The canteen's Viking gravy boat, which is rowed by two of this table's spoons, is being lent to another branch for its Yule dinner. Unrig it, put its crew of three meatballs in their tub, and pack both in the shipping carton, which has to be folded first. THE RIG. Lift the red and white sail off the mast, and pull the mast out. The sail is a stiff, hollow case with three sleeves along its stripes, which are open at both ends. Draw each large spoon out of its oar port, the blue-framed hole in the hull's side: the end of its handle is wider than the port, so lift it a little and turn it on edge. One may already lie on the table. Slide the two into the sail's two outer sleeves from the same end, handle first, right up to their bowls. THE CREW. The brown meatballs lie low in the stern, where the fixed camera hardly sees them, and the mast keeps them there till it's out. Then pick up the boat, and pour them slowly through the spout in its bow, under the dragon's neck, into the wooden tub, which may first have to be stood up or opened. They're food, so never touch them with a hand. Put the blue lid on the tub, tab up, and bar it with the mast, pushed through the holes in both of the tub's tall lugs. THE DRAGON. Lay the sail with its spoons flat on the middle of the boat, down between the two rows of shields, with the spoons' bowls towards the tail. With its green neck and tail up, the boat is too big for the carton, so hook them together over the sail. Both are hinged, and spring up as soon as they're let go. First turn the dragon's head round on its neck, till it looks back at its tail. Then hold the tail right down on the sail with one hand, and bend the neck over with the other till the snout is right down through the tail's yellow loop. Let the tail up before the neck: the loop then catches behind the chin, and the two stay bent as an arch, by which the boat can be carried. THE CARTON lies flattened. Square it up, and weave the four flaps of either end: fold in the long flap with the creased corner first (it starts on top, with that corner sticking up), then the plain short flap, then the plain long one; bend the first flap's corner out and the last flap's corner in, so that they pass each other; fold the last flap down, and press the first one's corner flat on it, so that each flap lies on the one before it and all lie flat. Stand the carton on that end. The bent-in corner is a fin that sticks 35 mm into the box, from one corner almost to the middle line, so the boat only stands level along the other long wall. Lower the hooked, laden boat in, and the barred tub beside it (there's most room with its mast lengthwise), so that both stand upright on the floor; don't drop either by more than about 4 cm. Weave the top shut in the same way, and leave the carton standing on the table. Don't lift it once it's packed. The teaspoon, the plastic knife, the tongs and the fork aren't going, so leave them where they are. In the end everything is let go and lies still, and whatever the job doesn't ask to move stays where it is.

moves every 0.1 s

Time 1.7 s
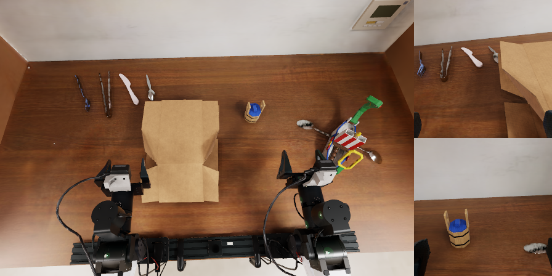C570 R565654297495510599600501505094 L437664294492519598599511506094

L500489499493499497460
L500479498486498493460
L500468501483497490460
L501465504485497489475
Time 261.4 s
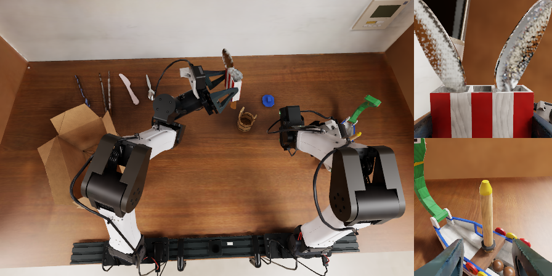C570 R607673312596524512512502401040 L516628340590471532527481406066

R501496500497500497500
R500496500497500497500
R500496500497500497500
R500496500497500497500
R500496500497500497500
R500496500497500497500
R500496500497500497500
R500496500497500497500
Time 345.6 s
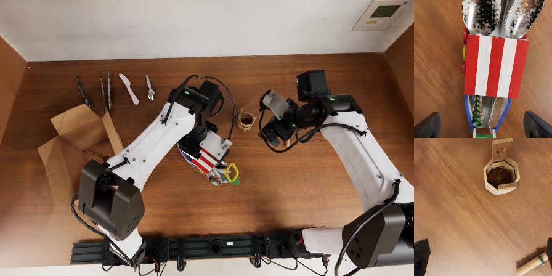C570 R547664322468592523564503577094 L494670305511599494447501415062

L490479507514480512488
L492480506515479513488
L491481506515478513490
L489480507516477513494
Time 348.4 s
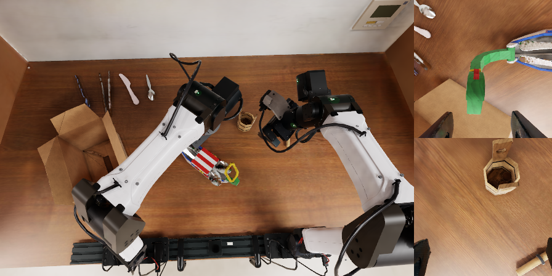C570 R547664322468592523564503577094 L479648313464588531563547438045

L496505506501497502500
L496505507501498502500
L496505507501498503500
L496505506501498503500
L496505507501498503500
L496505507501498503500
L496505507501498503500
L496505506501498503500
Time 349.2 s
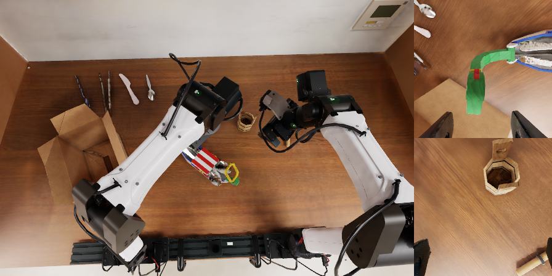C570 R547664322468592523564503577094 L479648313464588531564547439045

L496505507501498503500
L496506506
L497506505
L497506505
L497506505
L497506505
L494513508499500502494
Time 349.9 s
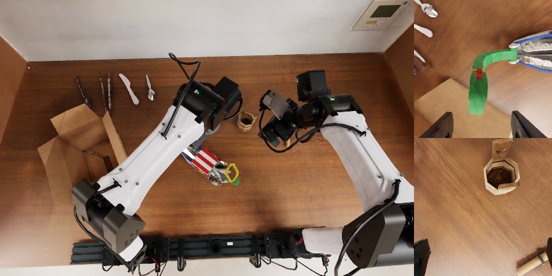C570 R547664322468592523564503577094 L479648314464588532564548440044

L491519511498502503494
L487524509497503505493
L488523506496505505500
L489519504496505505500
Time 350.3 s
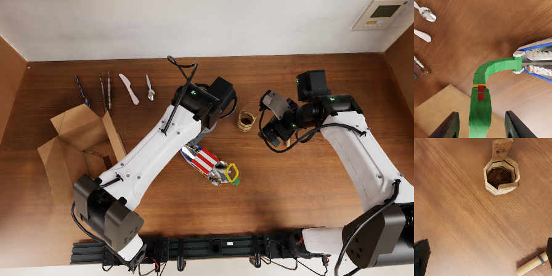C570 R547664322468592523564503577094 L477654317464588532563548439036

L491512503497504504500
L491510502497504504500
L492510503498503503500
L491511503498503503500
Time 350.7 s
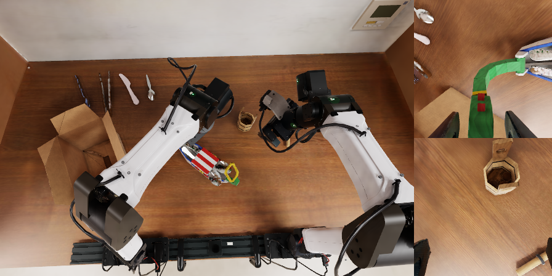C570 R547664322468592523564503577094 L476656319464588532560548436036

L491511503498503503500
L491511502498503503500
L492508501498503503500
L493505500498502503500
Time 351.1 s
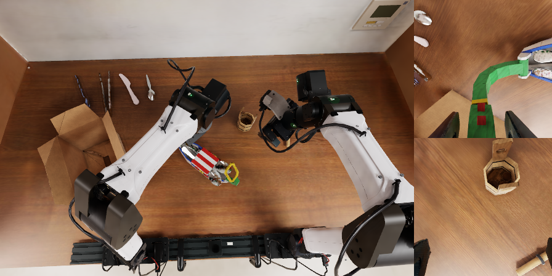C570 R547664322468592523564503577094 L475659319464587532558548435036

L494503499
L495503500
L495503500
L495503500
L495503500
L495503500
L495503500
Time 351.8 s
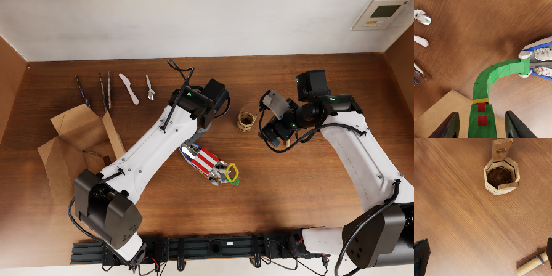C570 R547664322468592523564503577094 L474659319463587531557548434036

L497502500
hold
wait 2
L499500500500500500495
L499500500500500500495
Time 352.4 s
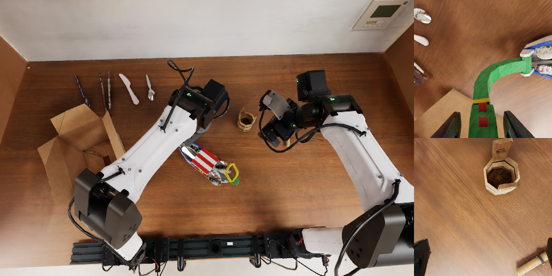C570 R547664322468592523564503577094 L474660319462587531557548434033

L499500500500500500494
L500500500500500500494
L500500500500500500494
L500500500500500500494
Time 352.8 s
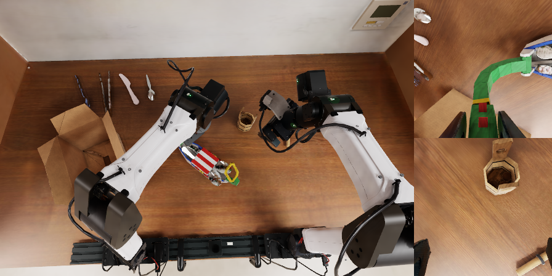C570 R547664322468592523564503577094 L474660319462587531557548433024

L500500500500500500494
L500499500500500500494
L500500500500500500494
L500499500501500500494
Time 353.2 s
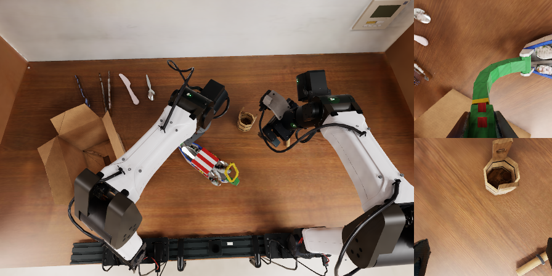C570 R547664322468592523564503577094 L474660319462587531557548433018

L500499500501500500495
L499499500500500500495
L499499500500500500507
hold
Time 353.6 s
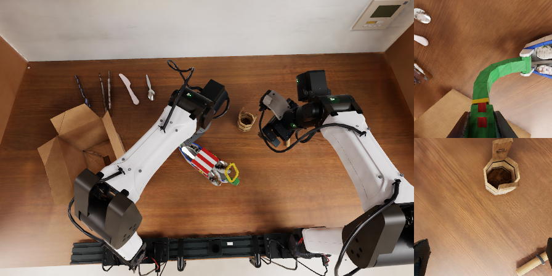C570 R547664322468592523564503577094 L474660319462587531557548433018

hold
hold
L500499500508483493500
L500499500516466487500
L500499500522451482500
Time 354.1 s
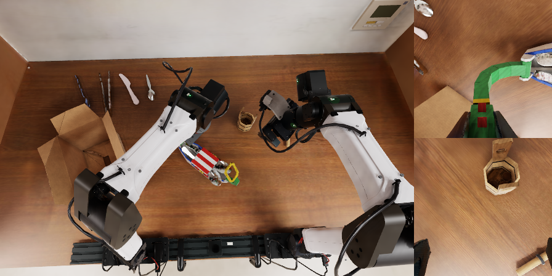C570 R547664322468592523564503577094 L473660319462587531569549447018

L500500500525443479500
L500500500527440477500
L500500500528438477500
L500500499528437476500
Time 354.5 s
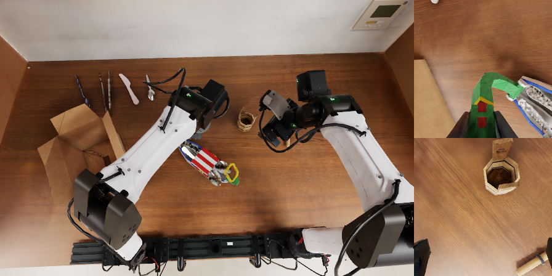C570 R547664322468592523564503577094 L473659319462587532592539505018

L501500499528437476500
L501501499528437476500
L501501499528437476500
L501501499520454482500
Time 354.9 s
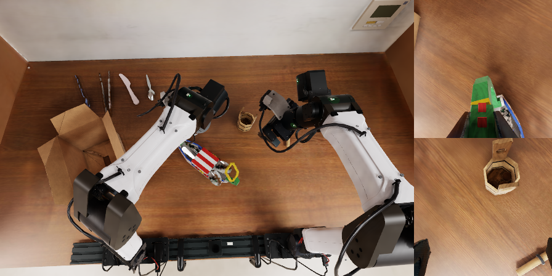C570 R547664322468592523564503577094 L472659318461587532577511563018

L502501499513471489500
L502501499506485494500
L502501500503492496500
L502501500502495498500
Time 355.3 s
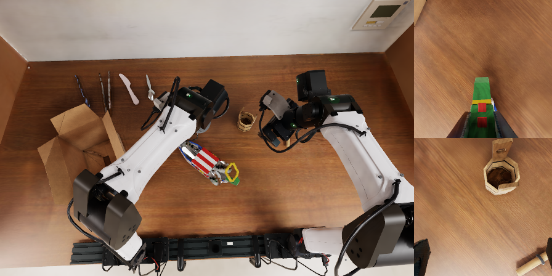C570 R547664322468592523564503577094 L472659318461587532565501576018

L502501500501497498500
L502501500
L502501499
L502501500
L502501500
L502501500
L502501500
L502501499
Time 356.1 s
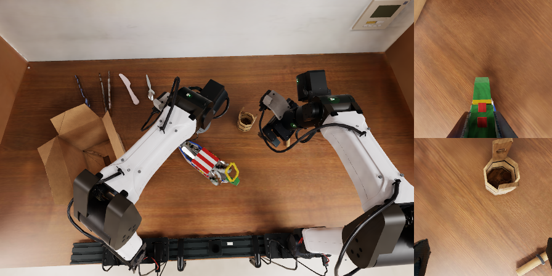C570 R547664322468592523564503577094 L472659318461587532564501577018

L502501500500499499522
L502501500500499499522
L502501500500499499512
L502501500
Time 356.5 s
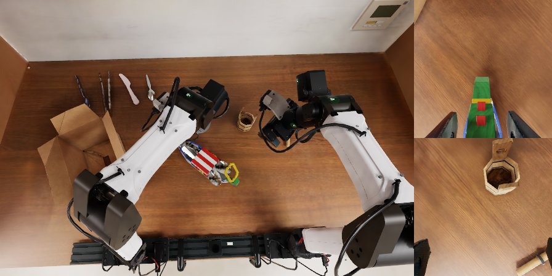C570 R547664322468592523564503577094 L472659318461587532563500577039

L502501500
L502501500
L502501500
hold
hold
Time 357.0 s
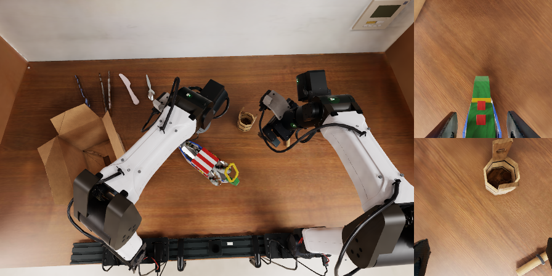C570 R547664322468592523564503577094 L473660318462587532563500578039

hold
R498501491501500501460 L494501506
R497501485502500502460 L488501511
R497501480502499503460 L485501513
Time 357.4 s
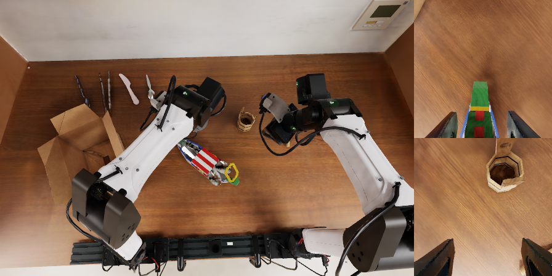C570 R547665319468592522564504576049 L471660320462587532561498579039

R496498481503499503460 L486500511
R495498485503499503464 L489501509498503501500
R495499486503499503484 L492501509498503501500
R495499488502500503500 L493500508498503501500
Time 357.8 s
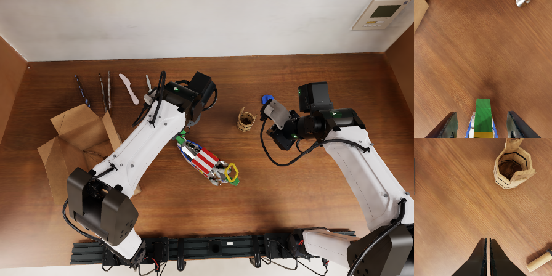C570 R546665315467591524564503577004 L467660322462587531561499579039

R495499488502500503500 L494500509499503500500
R495499488502499503500 L494501509
R495499488502499503500 L494502508
R495499491502499503500 L496502506
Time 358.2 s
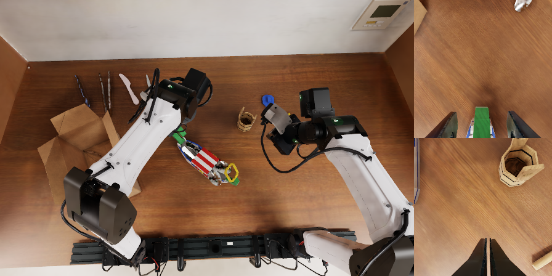C570 R546665312465590525564503577004 L465660324463587531562498579039

R495499494 L498501504
R496499496 L500501503
R496499496 L500501503
R497499496 L500501503
R497499496 L500501503
R497499496 L500501503
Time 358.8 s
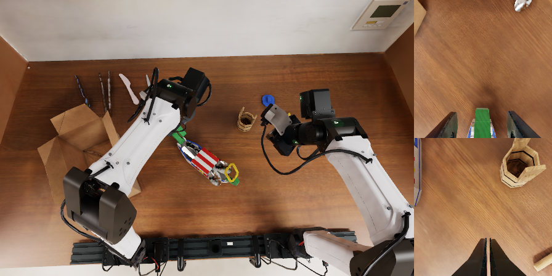C570 R546665312464590526564503577004 L464660324463587531562499578039

R497499496 L500501503
R497499496 L500501503
R497499497 L500501502
R498499498 L500501502
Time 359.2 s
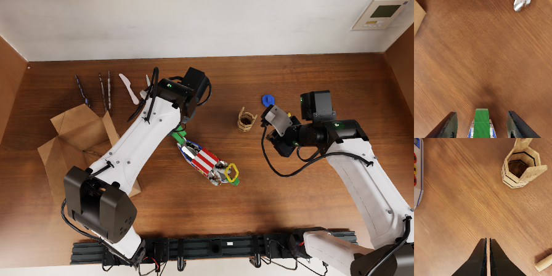C570 R545665311464589527564503577004 L464660325463587531563499578039

R498500499
R498500499
hold
hold
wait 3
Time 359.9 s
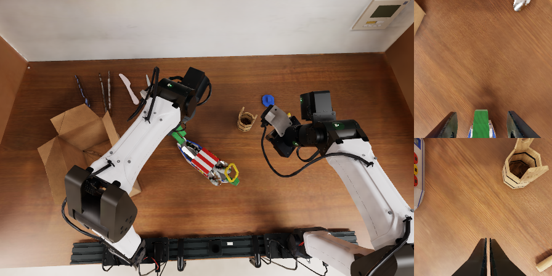C570 R545665311463589527564503577004 L464660325463587531563500577039

hold
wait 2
R498502486502500502500 L499501501496500496495
R496503471503500504500 L498502501493500492495
R494502462504499505500 L498504501490501489494
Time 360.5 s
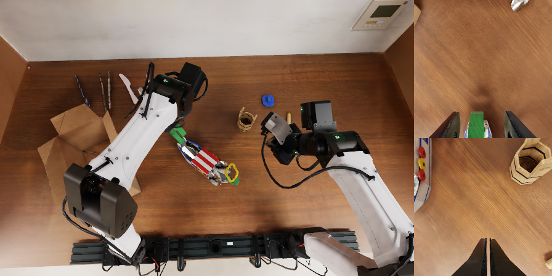C570 R544666305461588529563502577004 L463660327467590529562498578034

R493501462505499506500 L501505497488502488494
R492503461504499507500 L504506496487503486494
R492505461503499507500 L506506495488503486494
R488505463503499507500 L507506495488502485494
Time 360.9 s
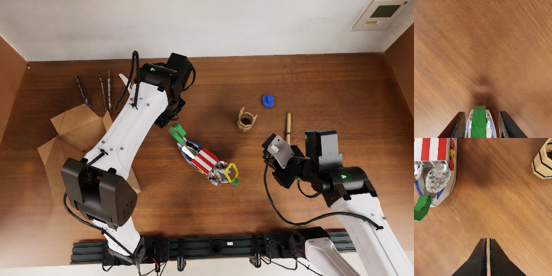C570 R542667291455583534562501579004 L462661327478596518562500578026

R485505464502500506500 L508505494488503485494
R485505467501501505500 L508505494488502486494
R492504479500502503500 L507504495491502490494
R492506487498504501500 L507503495493502491494
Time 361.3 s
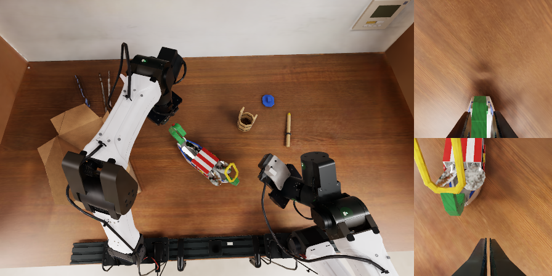C570 R536666281448577537559501581004 L463662327490599508563500578017

R491507492498504499500 L506503495493502492494
R490509493497504498500 L505502495493502492494
R494507496498506497500 L504502496494501493495
R497506498498506497500 L504502495495501494495
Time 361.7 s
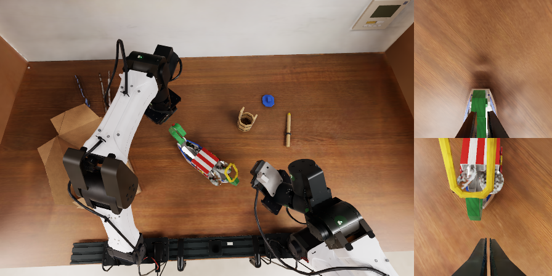C570 R530667277447577535557503582004 L464663327496600503564500577008

R499506500499507497500 L504501495496501495500
R500506501499506497500 L504501495496501495500
R500506500499505497500 L503502496496501496500
R499505500500505497500 L503502496495500496500
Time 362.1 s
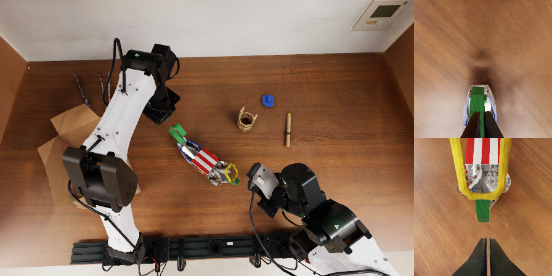C570 R528668275447577535558503581004 L464663327500600501564500577005

R499504501500505497500 L502502495496500497500
R502504503500505497500 L503501496497500497500
R505504505500505497500 L502500495497501498500
R505504505500504497500 L502500496
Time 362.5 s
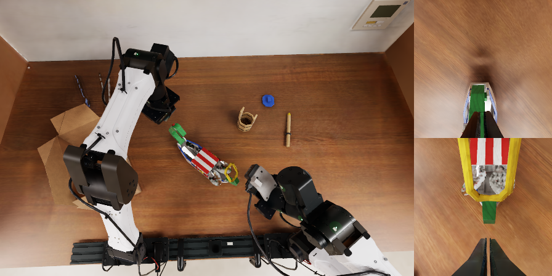C570 R527668274447577535559504580004 L464663326502600499564500576005

R505503504501503497500 L502501496
R505503504501503497500 L502501496
R504503504501502497500 L501501495
R504503504500502497500 L501501495
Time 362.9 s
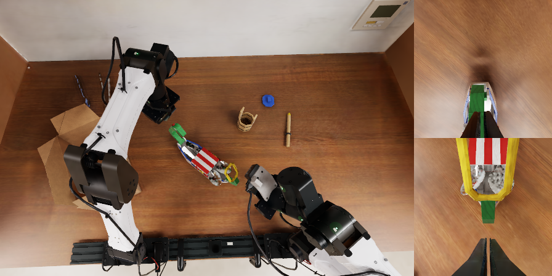C570 R527668274447577536560504580004 L464663326502600499565500576005

R504503504500502497500 L501501495
R504503504500502497500 L501501495
R504503505501503497500 L501501495
R504503505501503497500 L501501496
R505503505500502497500 L501501497
R505504504500502497500 L500501498
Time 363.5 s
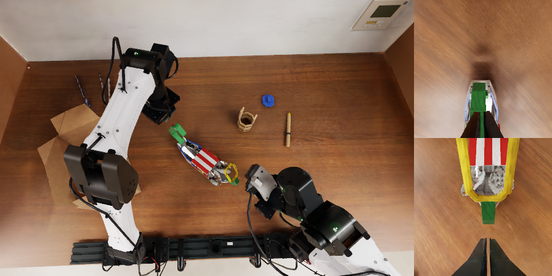C570 R527668274447577536560504580004 L465663326503600497565500576005

R505503504500502497500 L500501498
R505504504500502496500 L500501498
R505503504500502496500
R505503504500502497500 L500501498
R505503505500502497500
R505503505500502497500
R505503504500502496500
R504504504500502496500
R505503504500502497500
R494509510500502497500 L504505494
R484514516500501496500 L507508488
R482516516499502495500 L512505486500499499500
R488514514498503495500 L516494488502499497500
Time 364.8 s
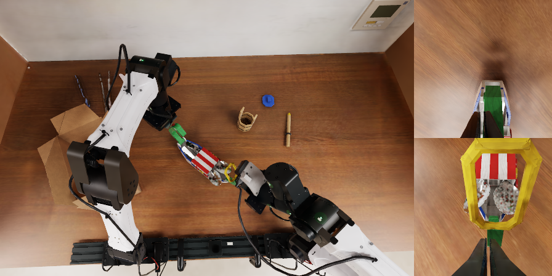C570 R520671278446577534558504582004 L465669321501600491565507576005

R491507515499504496500 L519486489503499494500
R490503517500504496500 L520485489501499493500
R486499519501504497500 L521488488500499492500
R484495523502504498500 L523490489499499492500
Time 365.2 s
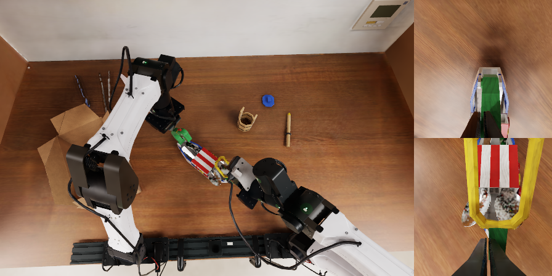C570 R516672281447578534558504581004 L469668319506599490564504576005

R484498522501503498500 L524492485498499491500
R485502521501503497500 L524493485497499491500
R487507519500503496500 L523495485497499491500
R489510518500503496500 L522496486498499491500
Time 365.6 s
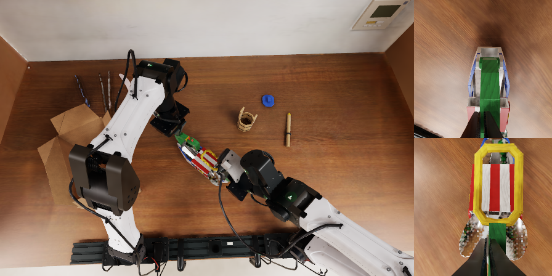C570 R509673287447577534558504581004 L474668314512598484564505576005

R491511516500503496500 L521498486498499492500
R492512514500503496500 L520497488498499492500
R495513513500503496500 L522499487497500491500
R496512511500503496500 L520500489498499492500
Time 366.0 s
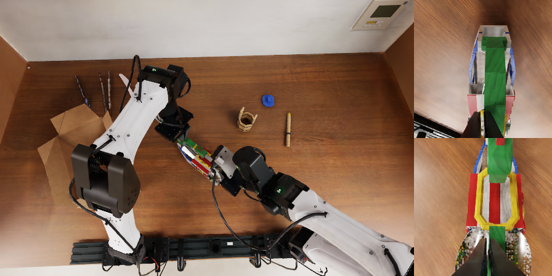C570 R506676290446577535558504581004 L478670310519596478565505576004

R499511509500503495500 L519501490498499492500
R500510508500503495500 L518501490498499492500
R501508507499503496500 L516501491499499493500
R502507506499503496500 L516502491498499493500
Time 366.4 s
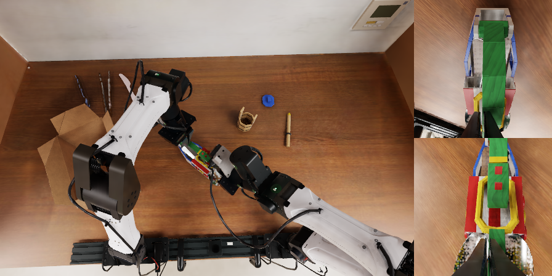C570 R505677291447577535559504581004 L481672308524594476564503577004

R503507506499503496500 L517506490496500493500
R503507506499503496500 L518509489495500492500
R503507506499502496500 L517512488495500493500
R503507506500502496500 L517514487494500493500
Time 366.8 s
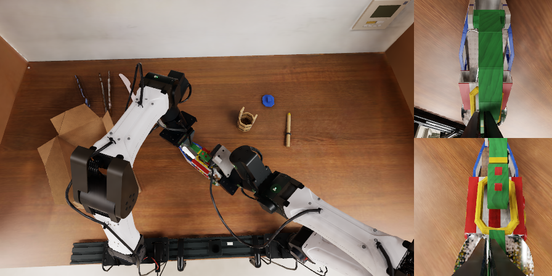C570 R505677291447577535559504581004 L483672307530593477563499577004

R503507506500502495500 L515514488493501495500
R503506506500503495500 L512514489493501497500
R503506505500502496500 L511515490494501498500
R503506506500502496500 L510515490494501499500
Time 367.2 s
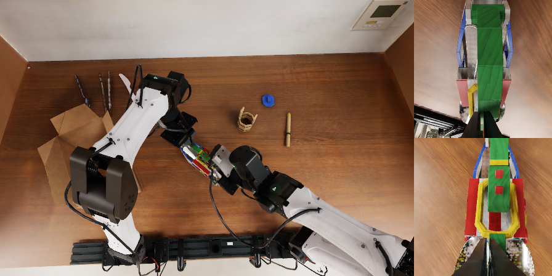C570 R505677291447577535559504581004 L484672307532592476563498578004

R503506505500502496500 L509515490494501499500
R503506505500502496500 L509515490494501499500
R503501505500502496500 L509515490494501499500
R503497505500502496500 L509515490494501499500
R503494506500502496500 L509515490494501499500
R502494506500502497500 L508515491494502500500
R502492507501502497500 L508515491495502500500
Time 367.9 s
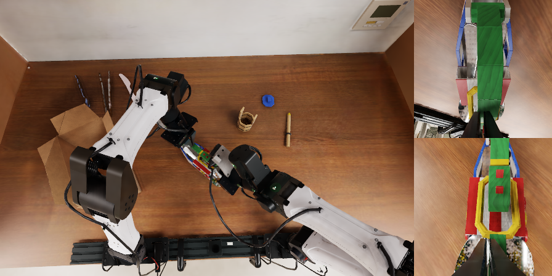C570 R505677290448579534559505581004 L485672307534591476563498578004

R502489507501502498500 L507515492495502501500
R501487508502502498500 L507515491495502501500
R501485508502502499500 L507515491495502501500
R500487509503502499500 L507515491495502501500
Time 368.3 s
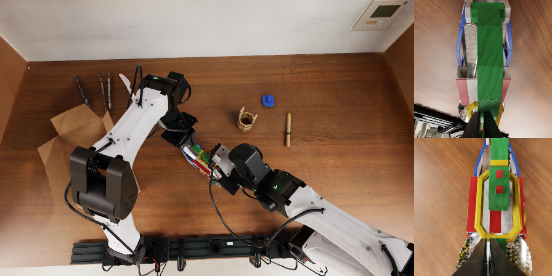C570 R505675290449580533559505581004 L485672307534591476563498578004

R500489509503502499500 L507515491495502501500
R500490509503503499500 L507515491495502501500
R500490509503502499500 L507515491495502501500
R499490509503502499500 L507515491495502501500
R499490509503502499500 L507515491495502501500
R499490509503502499500 L507515491495502501500
R499490509503502499500 L507515491495502501500
R499490509503502499500 L507515491495502501500
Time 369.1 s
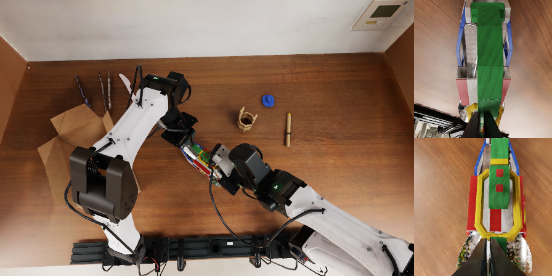C570 R506675290449580532559505580004 L485672307534591476563498578004

R499490510503502499500 L507515491495502501500
R499492508503502500500 L507515491495502501500
R501497505 L507515491495502501500
R501500503 L507515491495502501500
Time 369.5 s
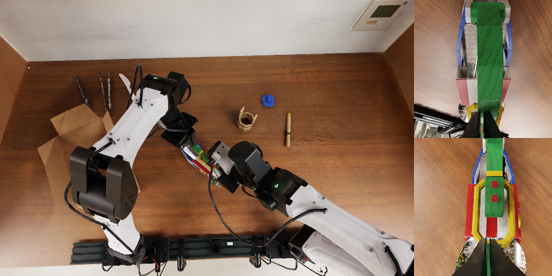C570 R505673291450579535560503580004 L485672307534591476563498578004

R501500503 L507515491495502501500
R501500503 L507515491495502501500
R501500503 L507515491495502501500
R501500503 L507515491495502501500
R501500503 L507515491495502501500
R501500503 L508515491495502501500
R501500502 L507515491495502501500
L507515491495502501500
